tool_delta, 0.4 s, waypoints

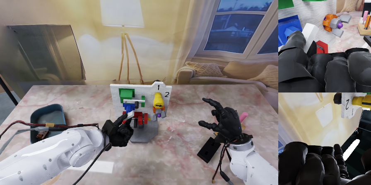R 245 453 353, -96 -2 27, -21 68 -70, 60, tips -33 -115 184, -29 -190 189, -18 -134 104, -4 -136 98, 14 -135 95. L -48 522 378, 16 -11 98, 65 76 -2, 8, tips 19 144 189, 15 163 177, 1 131 108, 14 131 99, 30 132 94. Camera 720, 0 71 71, 100 0 0

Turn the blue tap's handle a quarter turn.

R500500500500500500501t500500500i500500500l500500500 L498499500507500466492t500501500i500500500
